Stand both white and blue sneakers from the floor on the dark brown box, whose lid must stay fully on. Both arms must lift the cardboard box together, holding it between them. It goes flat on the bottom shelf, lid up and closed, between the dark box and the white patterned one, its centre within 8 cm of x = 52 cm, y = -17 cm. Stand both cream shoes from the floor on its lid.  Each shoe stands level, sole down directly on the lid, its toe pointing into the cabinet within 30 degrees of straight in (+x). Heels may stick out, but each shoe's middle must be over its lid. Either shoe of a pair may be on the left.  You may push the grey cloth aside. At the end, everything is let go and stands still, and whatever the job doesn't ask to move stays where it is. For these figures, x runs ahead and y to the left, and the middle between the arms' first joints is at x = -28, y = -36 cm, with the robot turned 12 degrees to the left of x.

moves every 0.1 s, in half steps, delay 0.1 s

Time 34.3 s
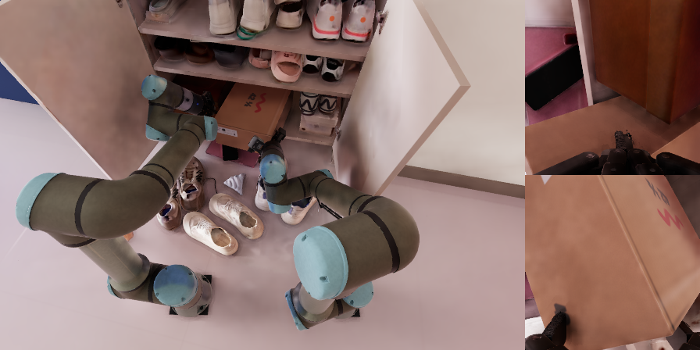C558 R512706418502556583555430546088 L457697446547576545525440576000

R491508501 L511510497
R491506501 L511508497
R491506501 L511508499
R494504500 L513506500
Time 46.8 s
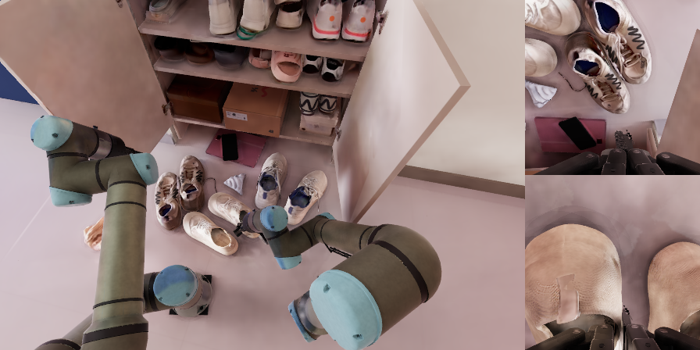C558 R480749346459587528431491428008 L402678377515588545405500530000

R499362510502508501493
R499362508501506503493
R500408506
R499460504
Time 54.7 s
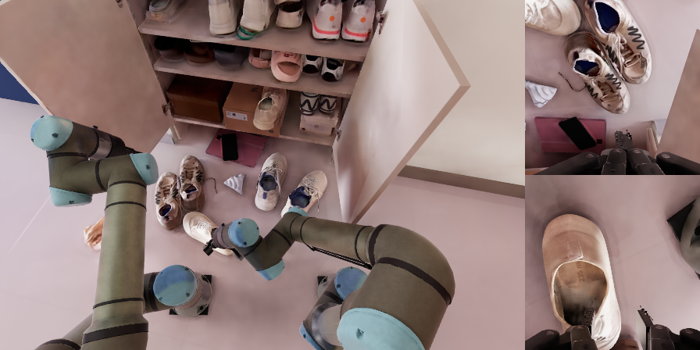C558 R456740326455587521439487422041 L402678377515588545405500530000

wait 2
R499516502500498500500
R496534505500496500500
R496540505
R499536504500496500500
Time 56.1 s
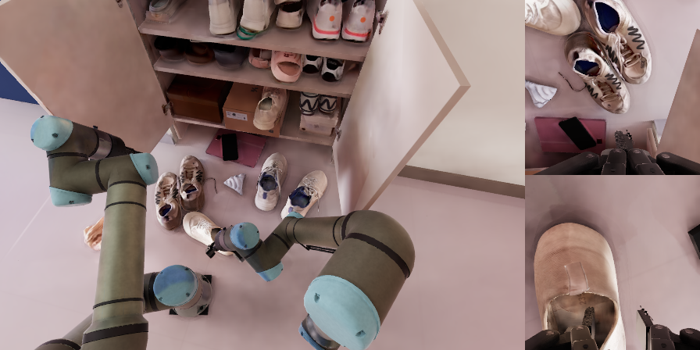C558 R455752327454587520441487420041 L402678377515588545405500530000

R500518500
R497518501
R497512501
R500506500
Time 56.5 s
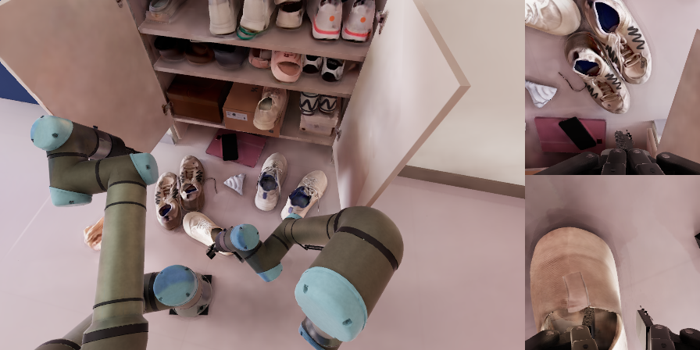C558 R455755327454587520441487420041 L402678377515588545405500530000

hold
hold
hold
R500498500500500500460
R500498500500500500460
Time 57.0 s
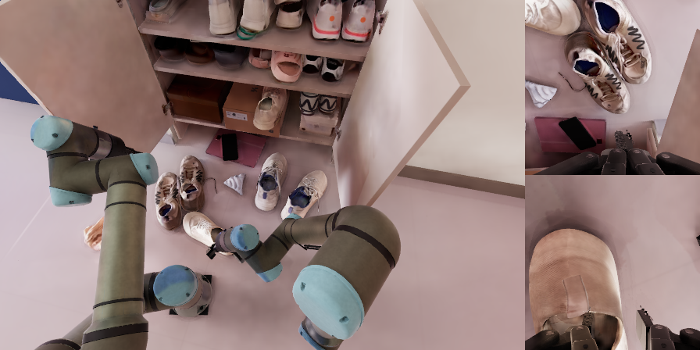C558 R455756327454587520441487420040 L402678377515588545405500530000

R500500500500500500462
R500500500500500500478
R500500500500500500491
R500500500500500500491
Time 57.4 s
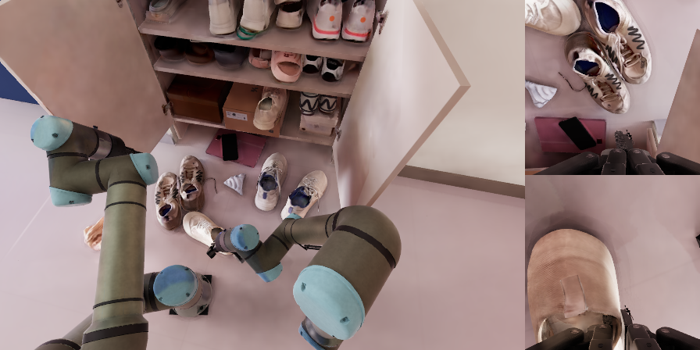C558 R455755327454587520441487420010 L402678377515588545405500530000

R500474500500500500491
R500448500
R498404506500504500491
R499382508
R499362508501508503491
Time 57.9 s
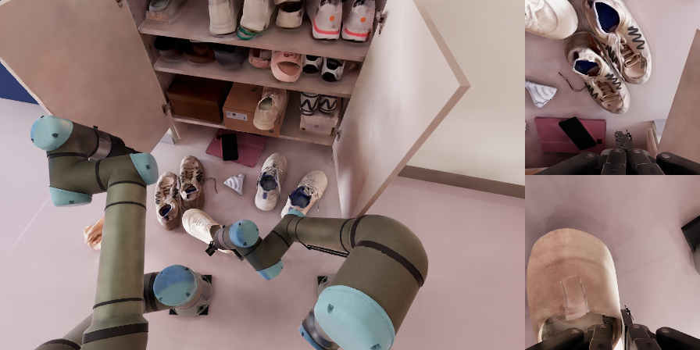C558 R456745327455587520440487421010 L402678377515588545405500530000

R500360506501506503491
R498410506
R497460503
hold
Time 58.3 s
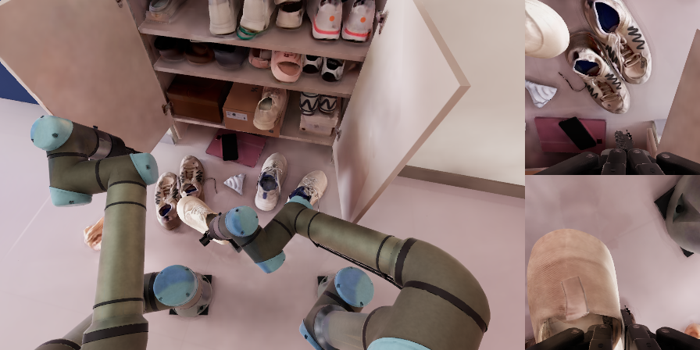C558 R456724328455587522438487423010 L402678377515588545405500530000

hold
hold
R503450511500506500491
R504402520500510500491
R505380548500520500491
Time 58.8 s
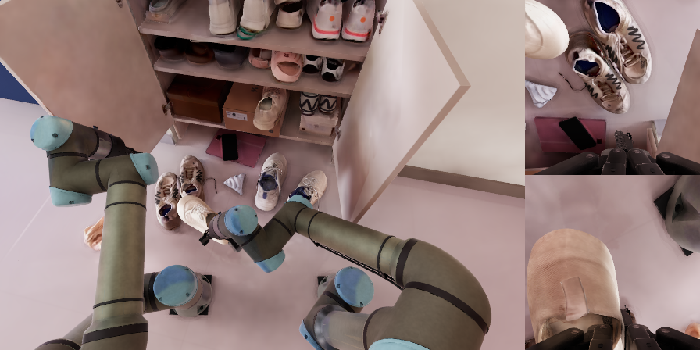C558 R456720329456587523436487424010 L402678377515588545405500530000

R505400567500528500491
R507418593500538500491
R508426602500544500491
R509436614500548500491
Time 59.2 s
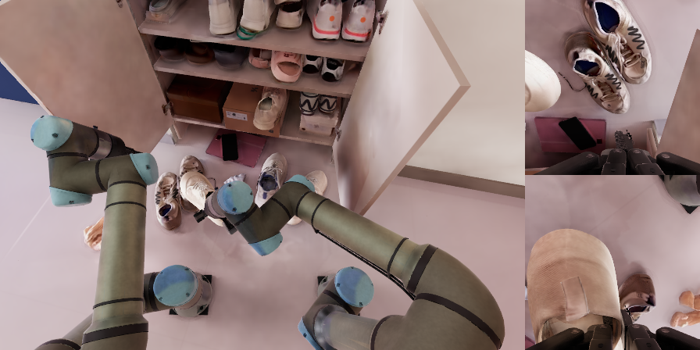C558 R457702342461587531423487438010 L402678377515588545405500530000

R507440618500550500491
R508444623500550500491
R510446623500552500491
R510448623500552500491
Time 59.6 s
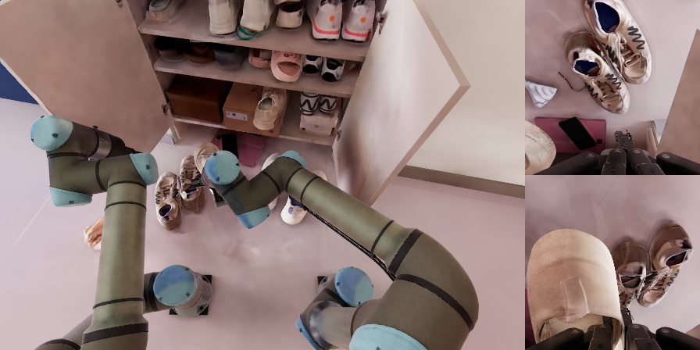C558 R458691364472587541407487465010 L402678377515588545405500530000

R510450623500552500491
R512456622500546500491
R512462622500542500491
R515470621500536500491
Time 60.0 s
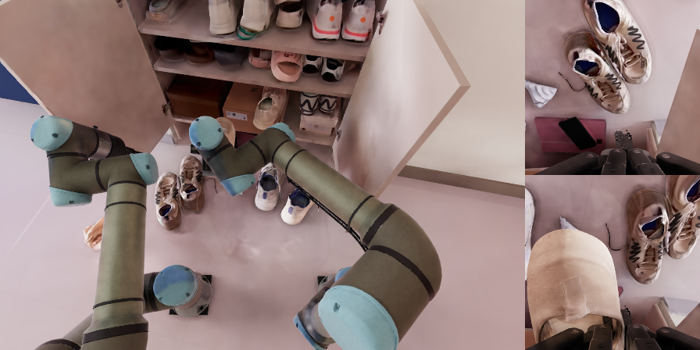C558 R460682387487587548401487496010 L402678377515588545405500530000

R517476619500532500491
R521486614500524500491
R521490614500520500491
R524498613500516500491
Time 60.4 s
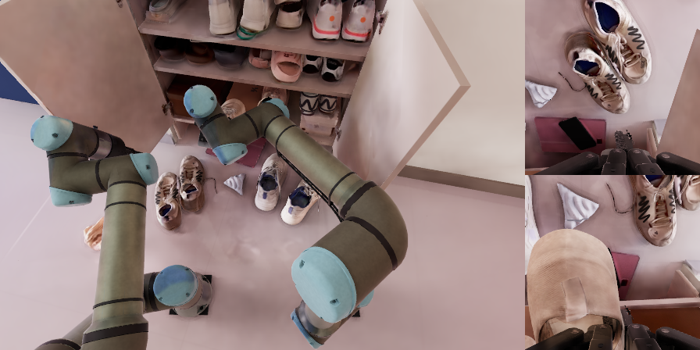C558 R463678408496587550402487515010 L402678377515588545405500530000

R526502614500512500491
R527508610500510500491
R525508609500508500491
R521508595501506498491
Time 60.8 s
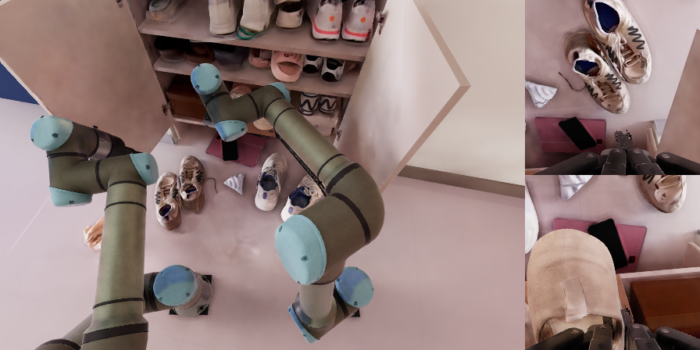C558 R468678429500587550403487522010 L402678377515588545405500530000

R519506584501504498491
R516506566
R516506560
R510510541
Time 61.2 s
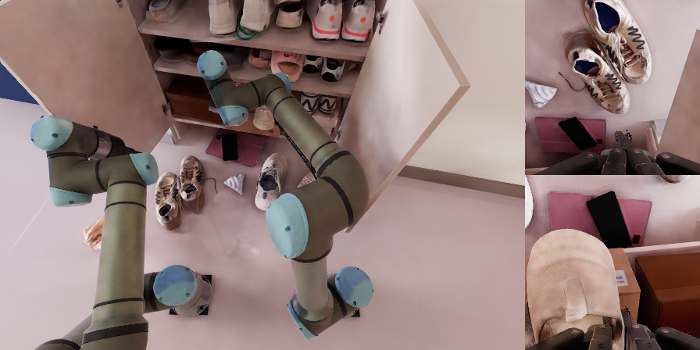C558 R471680444502586550404487525010 L402678377515588545405500530000

R506510532
R503514516
R503516511
R501520503
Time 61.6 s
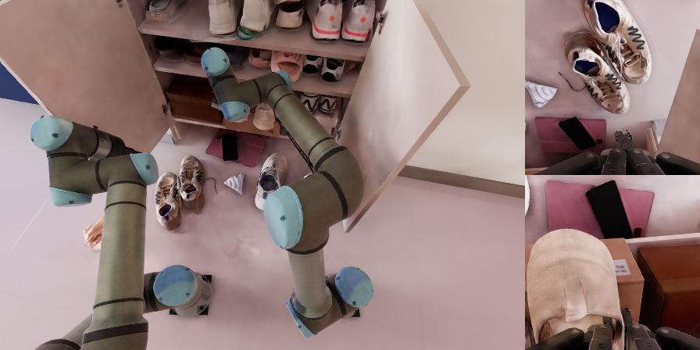C558 R472682449502586550404487525010 L402678377515588545405500530000

R501522503
R502514501
R502506501
R502506501
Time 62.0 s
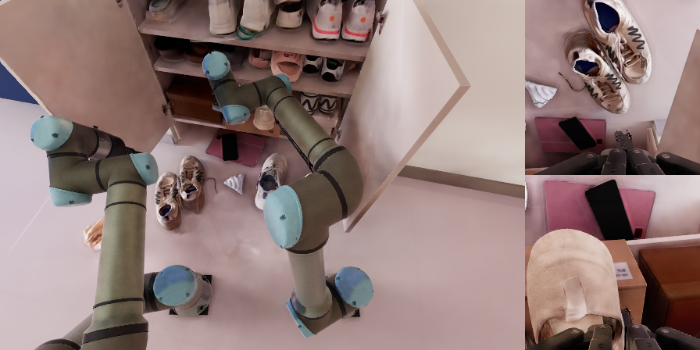C558 R472684449502586550404487525010 L402678377515588545405500530000

R502504501
hold
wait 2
R500502500498500499525
R500502500498500499525
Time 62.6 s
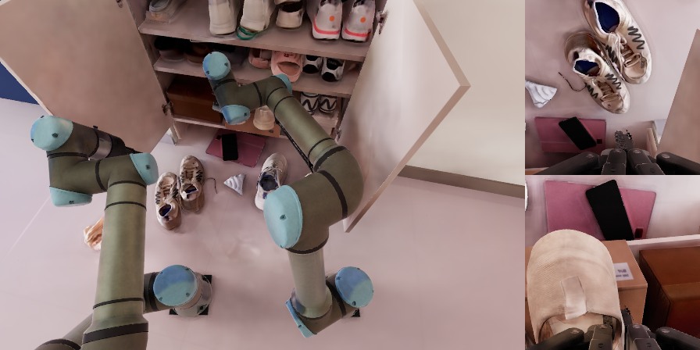C558 R472685449502586550404487525010 L402678377515588545405500530000

R500502500500500500525
R498496499501500503514
hold
R501496498
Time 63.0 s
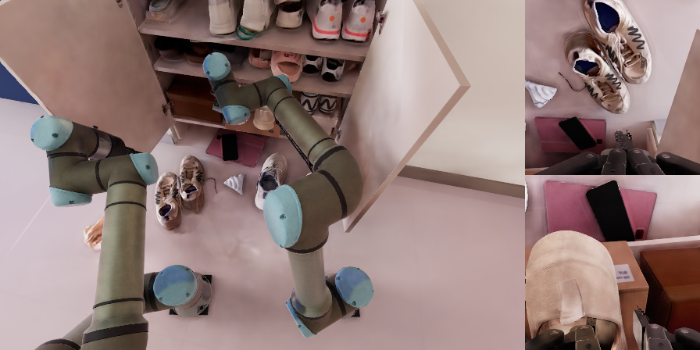C558 R472685449501587550404487525035 L402678377515588545405500530000

hold
hold
hold
hold
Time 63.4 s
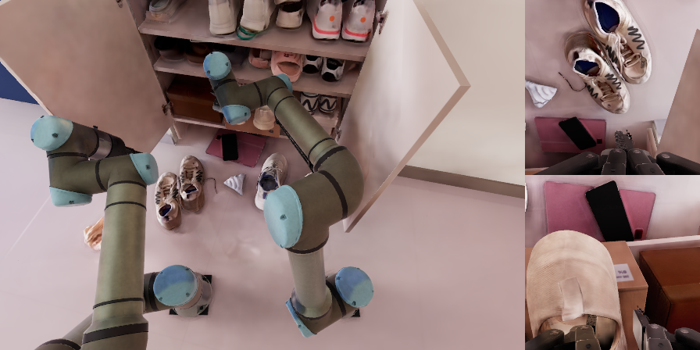C558 R472685449501587550404487525035 L402678377515588545405500530000

R499480489 L500500500500500500540
R499460477 L500500500500500500540
R498432461 L500500500500500500540
R496420454 L500500500500500500531
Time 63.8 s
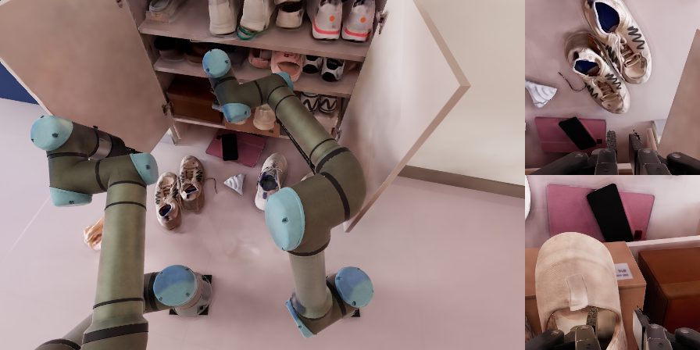C558 R473681446501587550404487525035 L402678377515588545405500530021

R506410439501500498500 L547512503497500501518
R514410427503500497500 L594524504497498501506
R536426409506500494500 L630532507497498503500
R550446401507498492500 L627530506497498503500
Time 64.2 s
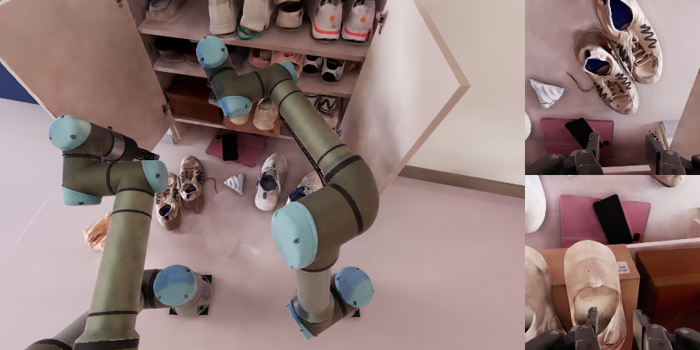C558 R474665435502586551404488525035 L413681378514589544405500530045

R565462393508498490500 L628530507495498503500
R567464392510498489500 L629532505
R572468391512498489500 L628532507496498501500
R572464391512498489500 L628532507
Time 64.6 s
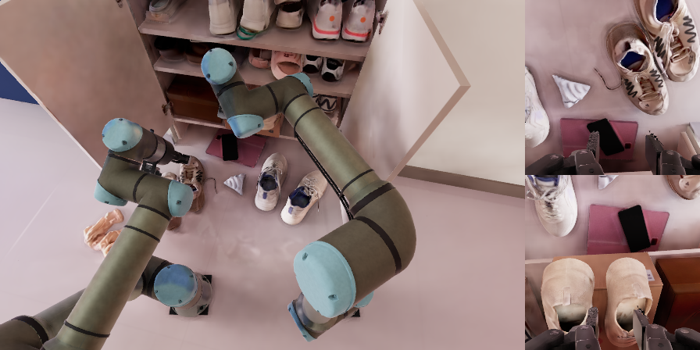C558 R486657416507583556403493523035 L436686379512590542404500528045

R572458395512500489500 L627532506495498503500
R571454399512500489500 L627534506
R571448406514502490500 L622536507495498503500
R571442407516502490500 L621536509
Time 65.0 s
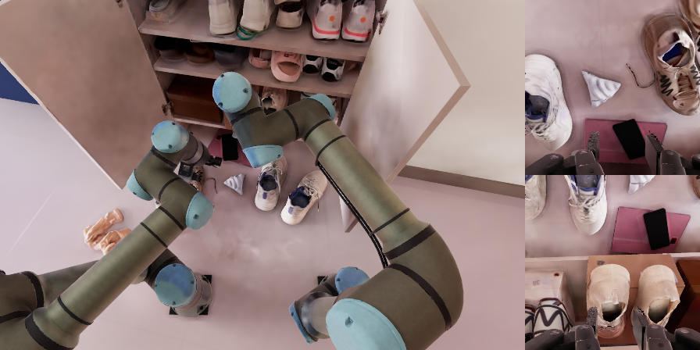C558 R500649396513577562403498523035 L460692380510591539404499528045

R571436414518504491500 L616542507495498503500
R573432414518504491500 L613542508
R573426421519504494500 L607548508497500503500
R574422421519504494500 L602550509
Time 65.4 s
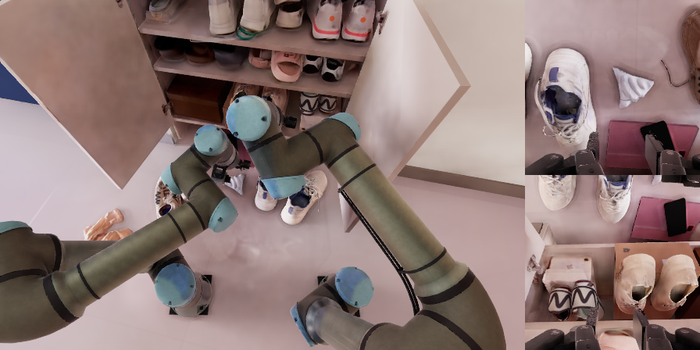C558 R513637380519569570403500525035 L481700382509592537404499527045

R573418425521504492500 L594556508497502503500
R573416427521506492500 L590558509
R572414429521506492500 L581566510496504501500
R574414430521506492500 L575570510
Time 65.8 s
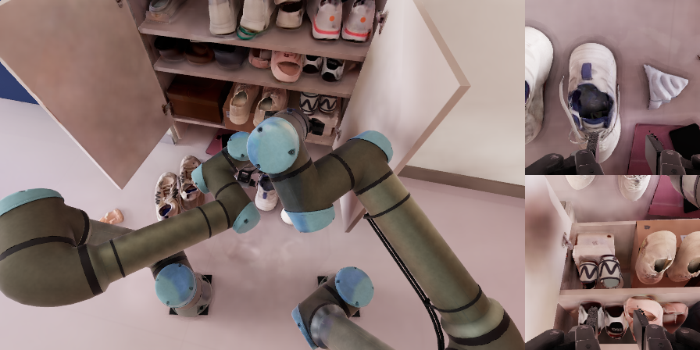C558 R527622367524558578404501529035 L498710383508593536404498528045

R574410428521506492500 L566578509497504501500
R574410430523506493500 L566578509497504501500
R574410430521506494500 L565578509497506503500
R574410430523506493500 L565578509497506501500
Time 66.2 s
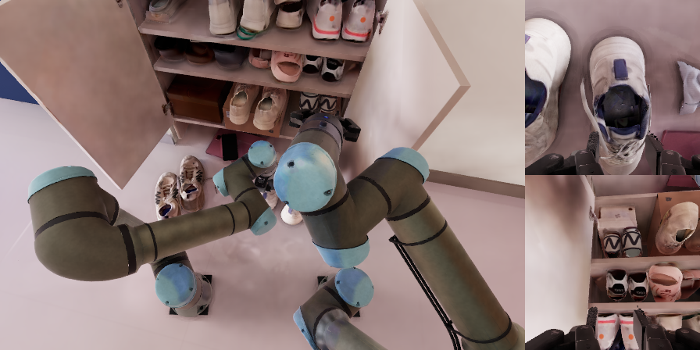C558 R541605353530545584406501533035 L511724385509594534405498530045

R547442454514504496500 L542548506
R517476480507502498500 L518520502
hold
hold
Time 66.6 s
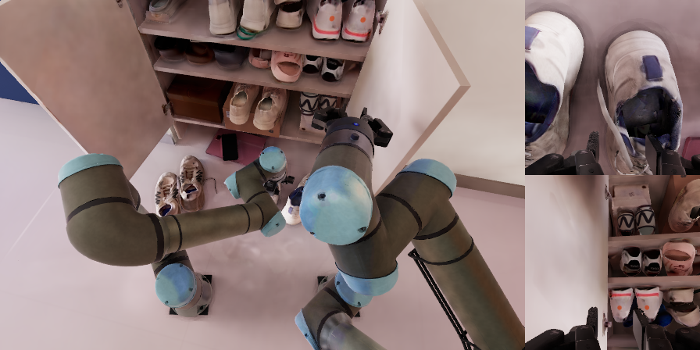C558 R549596346533537587406500535035 L517732386509594533405498532045

hold
hold
L499520502
L501538504
L501548504
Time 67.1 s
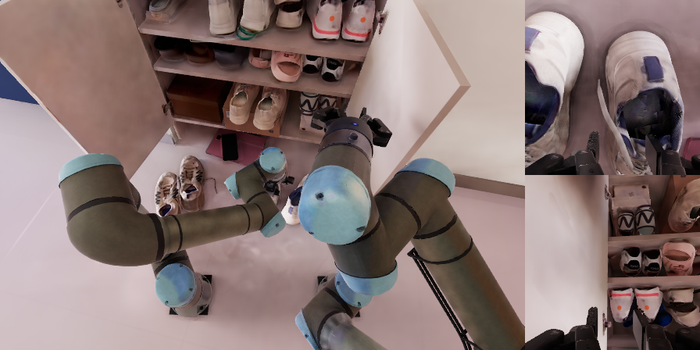C558 R548596346533537587406500535035 L518734386509594533405498532045

L501542504
L501534503
L501530503
L499524502
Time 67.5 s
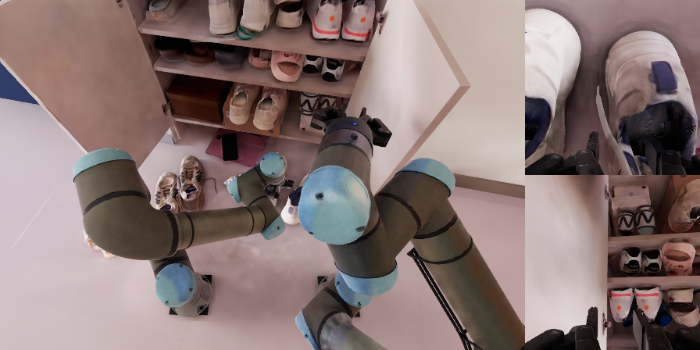C558 R548596346533537587406500535035 L518741387509594533405498532045

L499524502
L499522502
L499522502
L499520502
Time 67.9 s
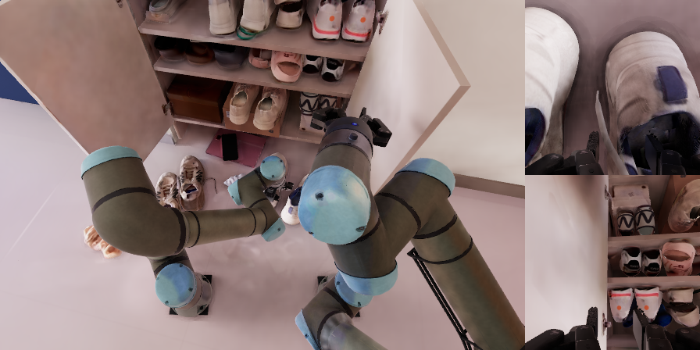C558 R548596346533537587406500535035 L518745387509594533405498532045

L497520501
L499520502
L499522502
L499522502
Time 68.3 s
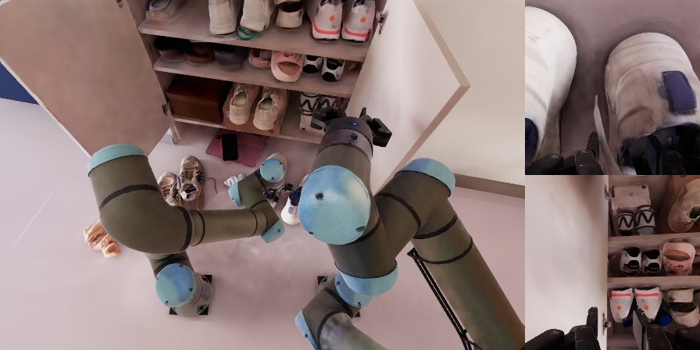C558 R548596346533537587406500535035 L518749387509594533405498532045

L498522499
L498514499
L500506500
hold
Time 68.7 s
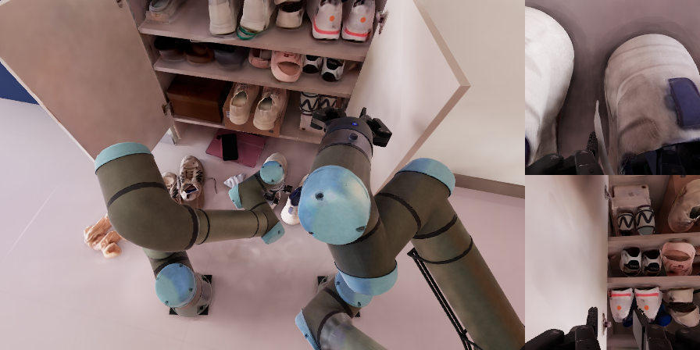C558 R548596346533537587406500535035 L518752387509594533405498532045

hold
L500502500500500500460
L500502500500500500460
L501500503500500500460
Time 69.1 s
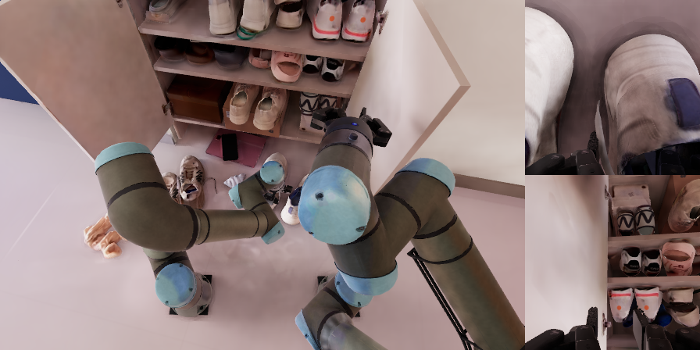C558 R548596346533537587406500535035 L518752387509594533405498532036

L500500500500500500473
L500500500500500500482
L500502500500500500482
L500478500500500500482
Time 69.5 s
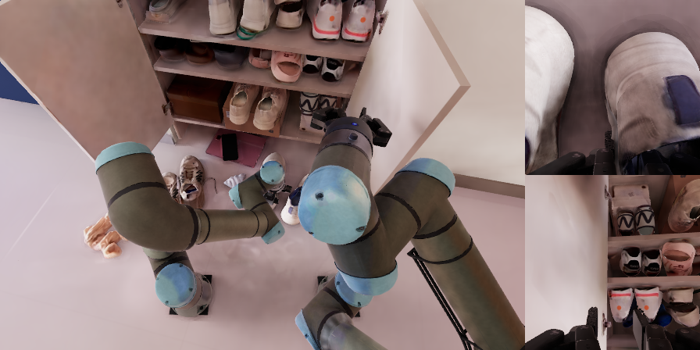C558 R548596346533537587406500535035 L518752388509594533405498532018

L500456500
L499436496
L499436491
L490430465
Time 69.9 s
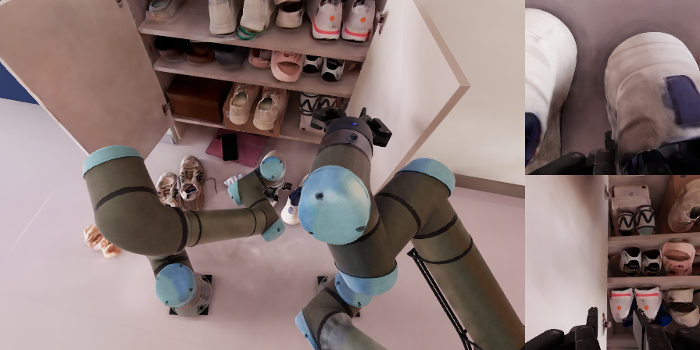C558 R548596346533537587406500535035 L517745387509594533405497532018

L483426444
L474420418
L473420411
L470418406
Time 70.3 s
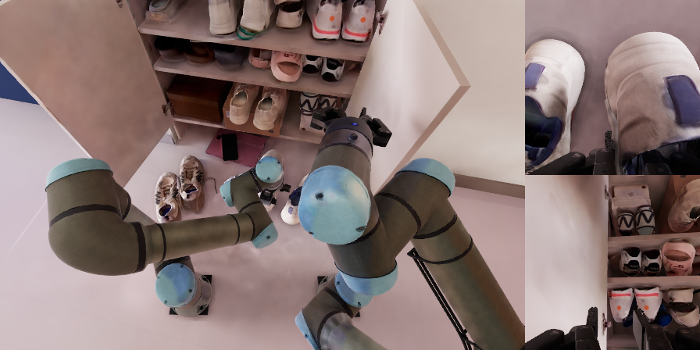C558 R548596346533537587406500535035 L514731376509594533405497532018

L469420408
L480448441
L493478477
hold
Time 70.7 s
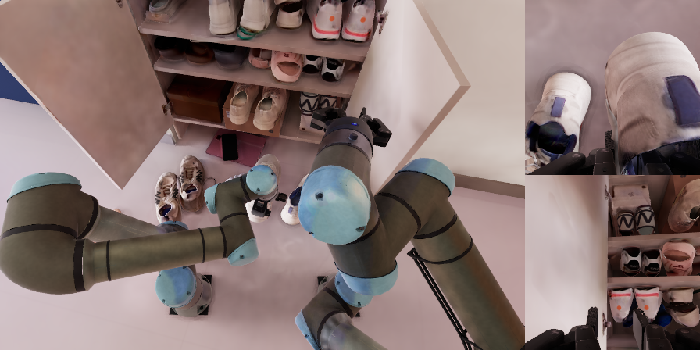C558 R548596346533537587406500535035 L509719362509594533405498532018

hold
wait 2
L470460503
L440424503
L419394503500502500490
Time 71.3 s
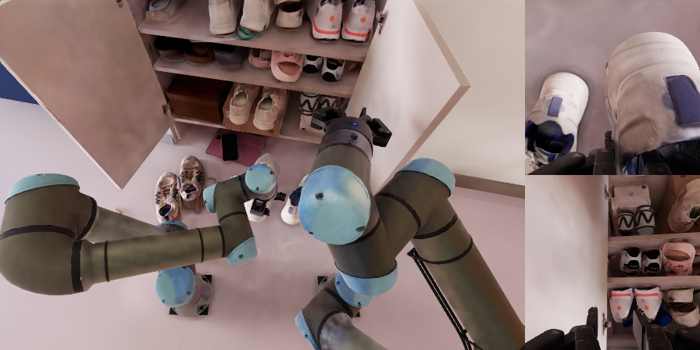C558 R548596346533537587406500535035 L506716362509594533405497532018

L421396503
L421396503499504497490
L418400505
L416408506
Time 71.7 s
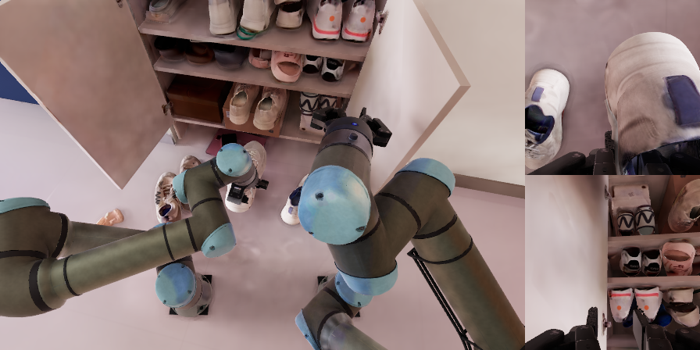C558 R548596346533537587406500535035 L492697363510594533406498534018

L413414509
L406424511500502500490
L401432514
L396444516
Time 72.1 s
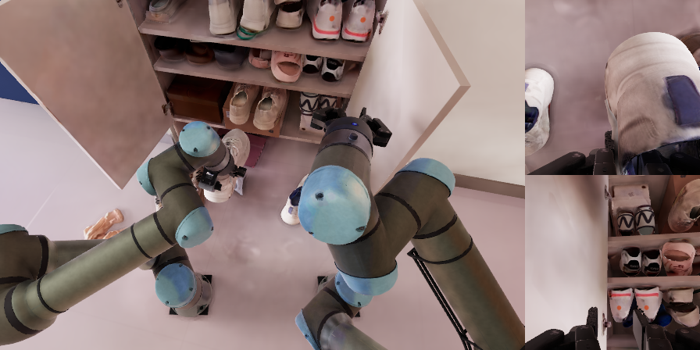C558 R548596346533537587406500535035 L475682364510594532406498535018

L393452519
L387462522501502498490
L385470523
L379478528
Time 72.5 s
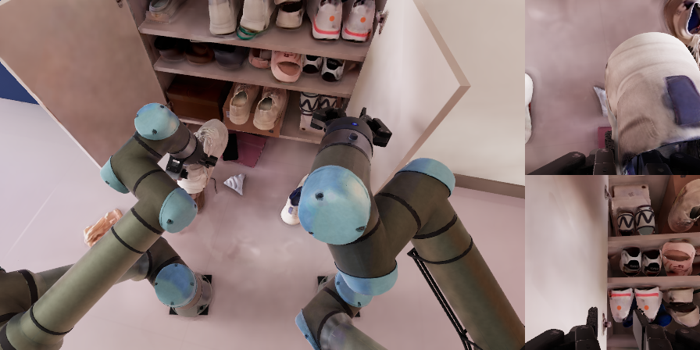C558 R548596346533537587406500535035 L455673368511594532407499535018

L377484529
L379488534
L385490536
L398492542
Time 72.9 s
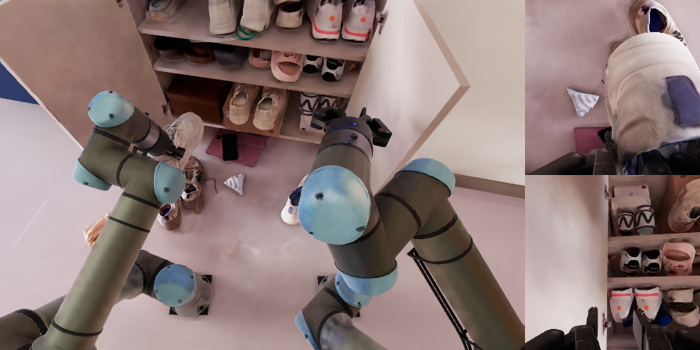C558 R548596346533537587406500535035 L432671374511594532407499536018

L407494547500502500490
L427496560
L441498569
L467502582
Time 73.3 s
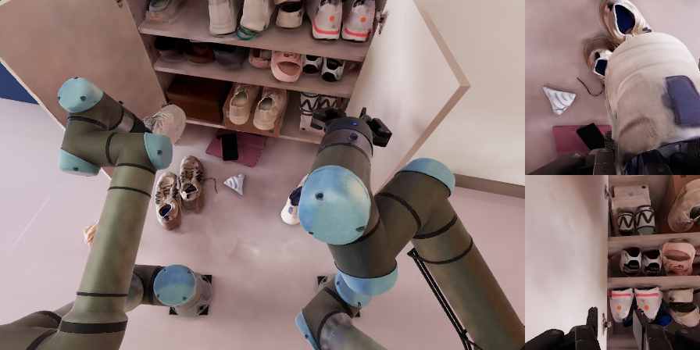C558 R548596346533537587406500535035 L416670383511594532407499536018

L481504589
L495506597
L499506599
L500504563
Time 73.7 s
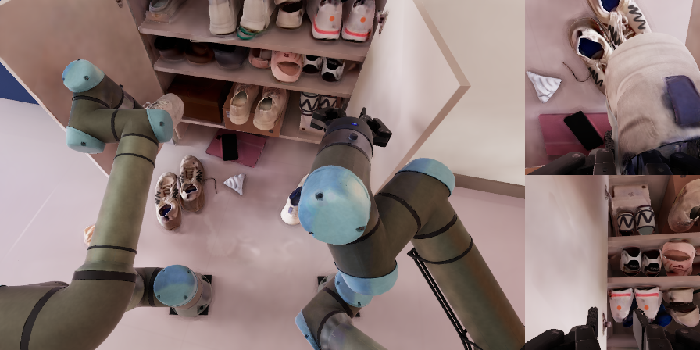C558 R548596346533537587406500535035 L412671400512594532407499537018

L502500526
hold
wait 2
L504500527
L508502553
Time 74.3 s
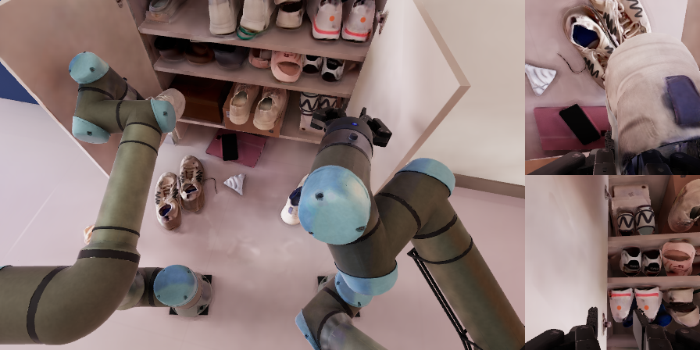C558 R548596346533537587406500535035 L412671405512594532407499536018

L510506571
L509508568
L510508566
L510508564
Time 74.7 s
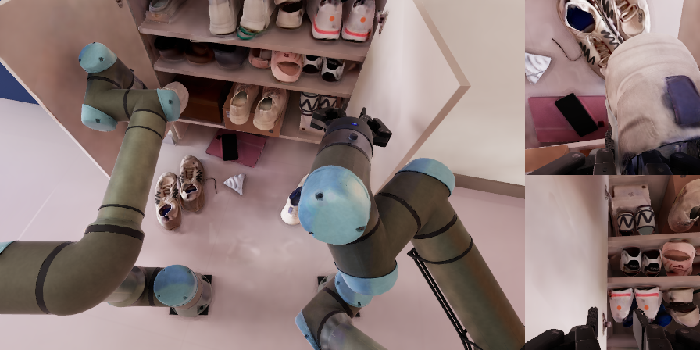C558 R548596346533537587406500535035 L414672417512594532407499537018

L511510556
L510512554
L511512550
L511510550
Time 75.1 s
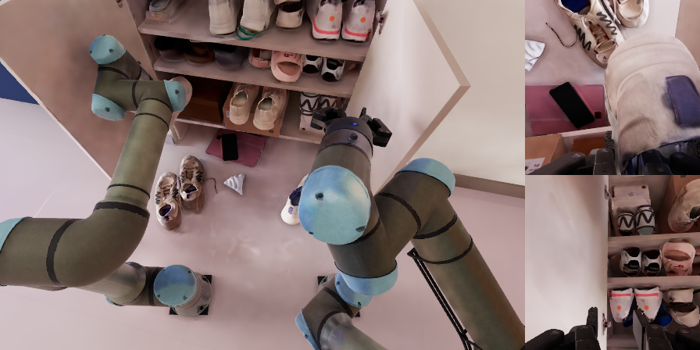C558 R548596346533537587406500535035 L416674427512594532407499537018

L510508546
L510506546
L511504544
L510504541
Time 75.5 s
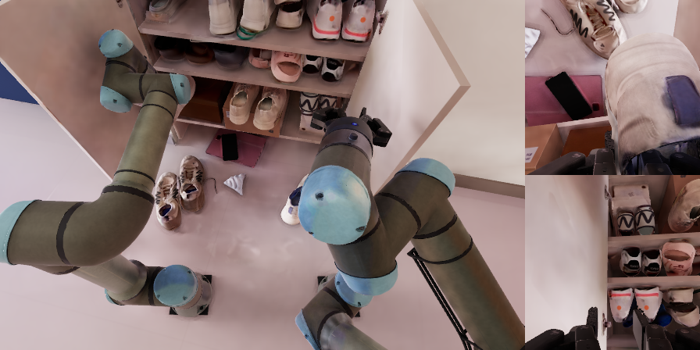C558 R548596346533537587406500535035 L418675436512594532407499537018

L508502539
L509502537
L509502537
L507502536
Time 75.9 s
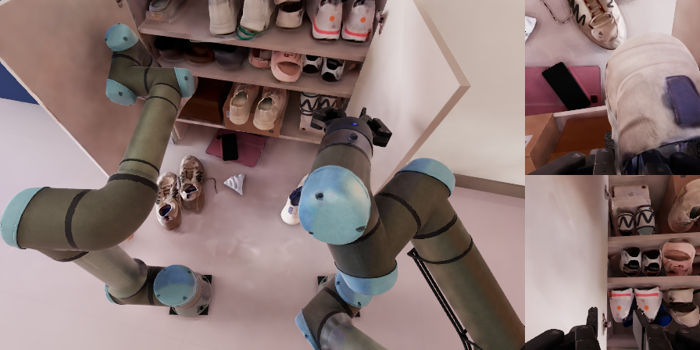C558 R548596346533537587406500535035 L419675443512594532407499537018

L507502536
L508502534
L510502535
L510502535
